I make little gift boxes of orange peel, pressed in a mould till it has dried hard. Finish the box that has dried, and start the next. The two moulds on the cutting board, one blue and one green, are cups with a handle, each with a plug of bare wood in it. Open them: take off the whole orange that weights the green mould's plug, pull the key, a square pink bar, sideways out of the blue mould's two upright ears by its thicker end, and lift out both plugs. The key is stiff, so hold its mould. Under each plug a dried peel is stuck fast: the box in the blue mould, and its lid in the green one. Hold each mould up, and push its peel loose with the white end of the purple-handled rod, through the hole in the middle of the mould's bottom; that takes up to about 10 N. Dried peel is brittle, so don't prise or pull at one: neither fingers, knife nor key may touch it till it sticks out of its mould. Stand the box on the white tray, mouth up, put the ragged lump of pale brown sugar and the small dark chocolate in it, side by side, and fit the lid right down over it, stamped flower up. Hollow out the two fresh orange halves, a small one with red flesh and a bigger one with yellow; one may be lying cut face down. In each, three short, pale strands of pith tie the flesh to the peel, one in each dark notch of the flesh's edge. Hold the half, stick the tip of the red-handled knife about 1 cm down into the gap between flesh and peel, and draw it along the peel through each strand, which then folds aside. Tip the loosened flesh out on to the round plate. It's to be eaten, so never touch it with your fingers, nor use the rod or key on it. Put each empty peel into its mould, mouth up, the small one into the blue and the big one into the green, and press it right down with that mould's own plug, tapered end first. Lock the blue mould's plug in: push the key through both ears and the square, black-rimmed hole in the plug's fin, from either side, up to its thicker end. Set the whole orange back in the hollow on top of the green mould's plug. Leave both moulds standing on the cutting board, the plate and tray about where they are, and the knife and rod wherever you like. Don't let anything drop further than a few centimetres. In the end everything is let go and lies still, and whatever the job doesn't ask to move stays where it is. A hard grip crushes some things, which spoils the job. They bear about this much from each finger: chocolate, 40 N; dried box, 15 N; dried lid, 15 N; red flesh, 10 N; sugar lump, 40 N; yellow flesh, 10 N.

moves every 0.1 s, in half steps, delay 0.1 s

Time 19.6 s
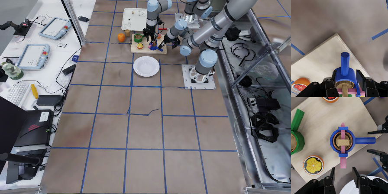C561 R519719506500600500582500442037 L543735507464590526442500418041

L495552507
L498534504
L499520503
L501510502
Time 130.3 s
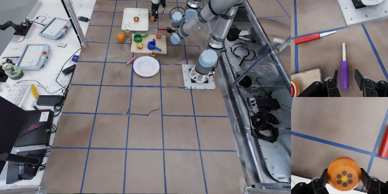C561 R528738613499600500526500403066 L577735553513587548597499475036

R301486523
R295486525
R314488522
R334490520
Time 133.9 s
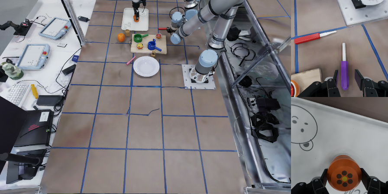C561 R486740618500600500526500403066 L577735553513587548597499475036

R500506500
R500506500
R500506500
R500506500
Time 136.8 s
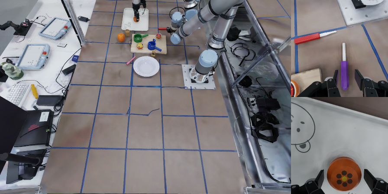C561 R486744618500600500526500403080 L577735553513587548597499475036

R509444495501500497500 L437478467511494498540
R517430493501502495500 L409466451514492496540
R537438483505504488500 L373454433520488495533
R555452475505506481500 L347444420525486495518
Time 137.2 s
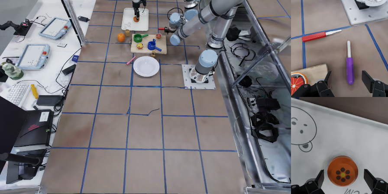C561 R487738617502600500526500403080 L569733549513584552597499477076

R589468462509508467500 L328442410529484495505
R619482450510512457500 L315442404532482495505
R655488433513514444460 L308452401533482497500
R683492421515518434460 L305462398533480497500
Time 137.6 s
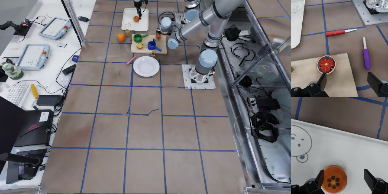C561 R499735612516599503522500402080 L548726539511577563599499483081

R703492412515520426460 L301478396533480497500
R715492408515520422490 L300492394533480497500
R711492410513520423474 L306506397531482498500
R706494413511518424488 L313514401531482498500
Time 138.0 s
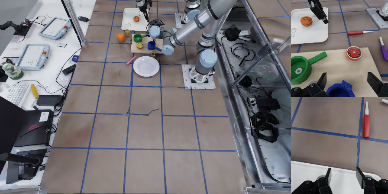C561 R523735601546589506514500401040 L524724527507568573600500491081

R683494421507516433500 L335518411528484500500
R660494430505514441500 L355518422525486499500
R626496446503512454500 L388516438519488501500
R596496458502510464500 L415512452514492501500
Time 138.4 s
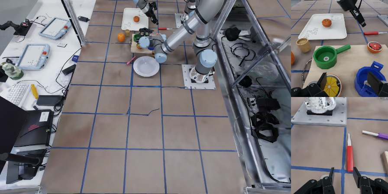C561 R545734592568573505507500400040 L505726516502559581600500498081

R561498474502506476500 L445508469509494499500
R537498483501504486500 L467506482504496500500
R520500491500502493500 L481504490
R510500497 L491502496
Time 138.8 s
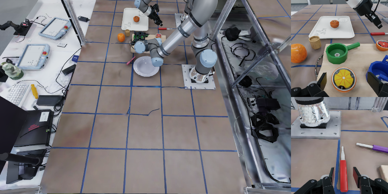C561 R552734589575566503504500400040 L499727513500556583600500500081

R506500499 L495500499
hold
hold
hold
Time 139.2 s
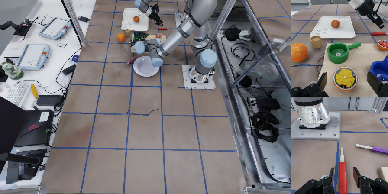C561 R553734589576565503504500400040 L498727513500556583600500500081

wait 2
R507514500 L500516507
R513530499 L500530516
R525554499 L500552528
R535572500 L503570540
R535572500 L503570540
R532566500 L503564537
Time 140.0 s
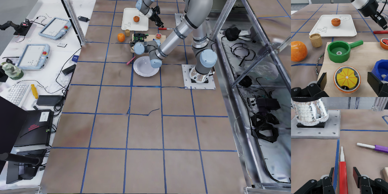C561 R556740589575566503504500400040 L498733516499556583600500501081

R523548500 L504546528
R514530501 L504530519
R507518500502500499460 L504516511502502499460
R503510501502500499460 L503508505502502499460
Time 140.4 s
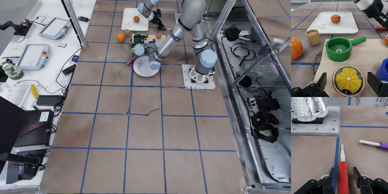C561 R558746589575566503504500400040 L498738519499556583600500501081

R502504499500500500460 L504502502500502500460
R500500500
R500500500500500500474 L503500501500500500460
R500500500500500500482 L503500501500500500460
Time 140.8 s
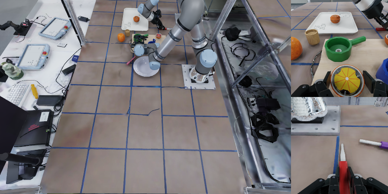C561 R559746589576565503504500400018 L498738519500556583600500500066

R500500500500500500482 L503500501500500500460
R500500500500500500482 L503500501500500500460
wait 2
R500480500
R500462500
R495440496499498503490
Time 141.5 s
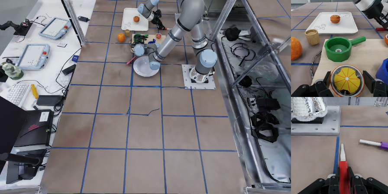C561 R559745589576565503504500400018 L498738519500555583600500500066

R490424490500498507490
R479422475498494517490
R468426461499492526490
R447420433497488543490
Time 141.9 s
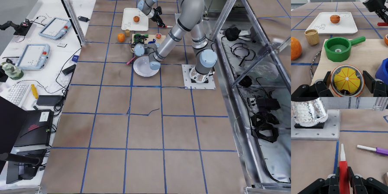C561 R557737587573568504505500400018 L498738519500555583600500500066

R430414411495486559490
R408400385493482576490
R394386365488478588490
R381384347485474597490
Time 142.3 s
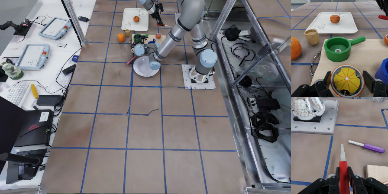C561 R548726576553585507512501401018 L498738519500556583600500500066

R372384336481472603490
R366396326475472609490
R361410317473470613490
R359430313469470613490
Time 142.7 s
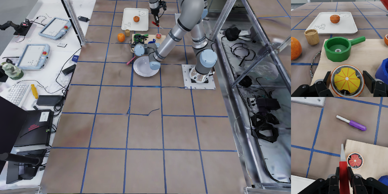C561 R532714557511599503523500403018 L498738519500556583600500500066

R360448311465470615490
R370464324465472606490
R382476337464474597490
R403484365468478581490
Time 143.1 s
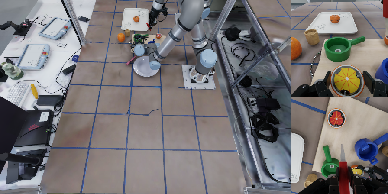C561 R515709534466593488535500406018 L498738519500556583600500500066

R421490388472482567490
R443506418480486549490
R460522442485490534490
R476534463491494521490
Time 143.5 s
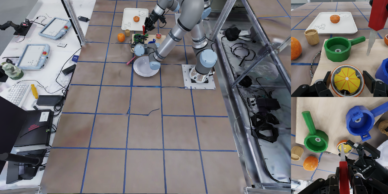C561 R506708522444579475542500409018 L498738519500556583600500500066

R486544480495496512490
R494536490497498506490
R497526495
R499516498
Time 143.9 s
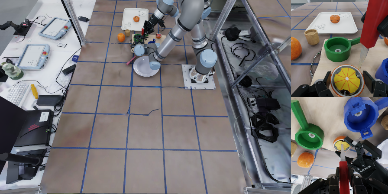C561 R504712519441576472543500410018 L498738519500556583600500500066

R499510498
R499506498
R499504498
hold
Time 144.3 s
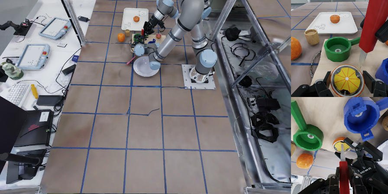C561 R504713519440575472543500410018 L498738519500556583600500500066

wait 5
R501500502
R504502502
R505504504
R505506504
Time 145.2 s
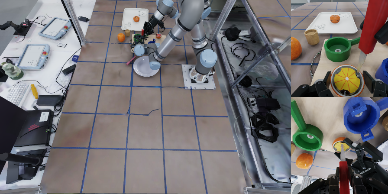C561 R504714519440575472543500410018 L498738519500556583600500500066

R507506505
R507506505
R507506505
R505508504
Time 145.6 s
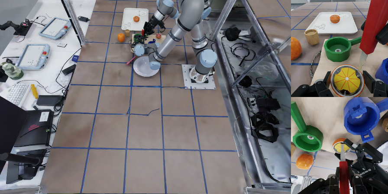C561 R505714519440575472543500410018 L498738519500556583600500500066

R504508502
R504508502
R503510501
R501510502
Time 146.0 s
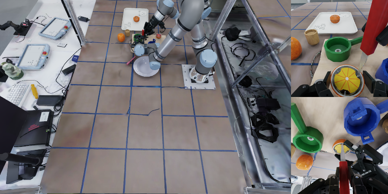C561 R505715519440575472543500410018 L498738519500556583600500500066

R501510502
R501510502
R501510502
R501510502
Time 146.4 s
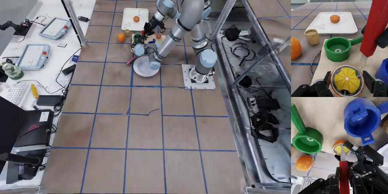C561 R505716519440575472543500410018 L498738519500556583600500500066

R501510502
R502510503
R502510503
R502508503
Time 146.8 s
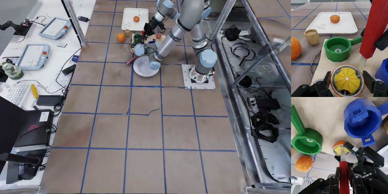C561 R505717519440575472543500410018 L498738519500556583600500500066

R501506502
R503506501
R503504501
R503504501
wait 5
R501502497502512496490
R500500493503524494490
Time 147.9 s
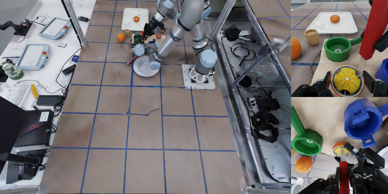C561 R506718520440575472543500410018 L498738519500556583600500500066

R497500488504536491490
R497498483504546491490
R498498485503542494490
R499496487502538496490
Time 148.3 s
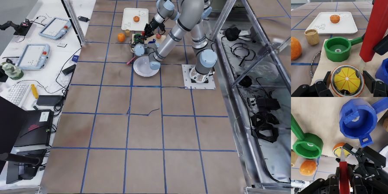C561 R505718518440578483528501404018 L498738519500556583600500500066

R501496486501540497490
R500496484500546500490
R500498484500546500490
R500498484498546501490
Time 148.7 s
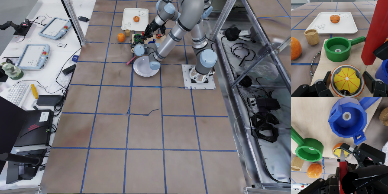C561 R506718517439579494511501401018 L498738519500556583600500500066

R498498489498534501490
R498498492498522501490
R498484497500510500490
R499472498500502500490
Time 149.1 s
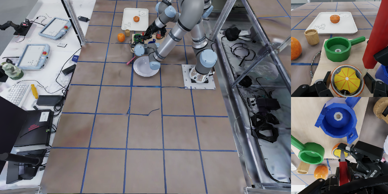C561 R506718515438579502498500400018 L498738519500556583600500500066

R497468499501492502490
R496466498501484502490
R490472494501464502490
R487482494500446500490
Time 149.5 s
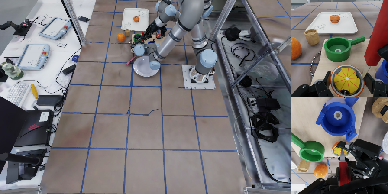C561 R506715515438579499502501400018 L498738519500556583600500500066

R481488490500424500490
R480492489498406501490
R476492486498394501490
R478492485499388503490
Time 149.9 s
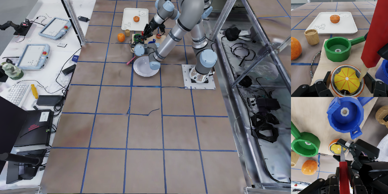C561 R504715514443580480534501406018 L498738519500556583600500500066

R478492485499384503490
R478492485498382504490
R479492487498382504490
R477492488497382502490
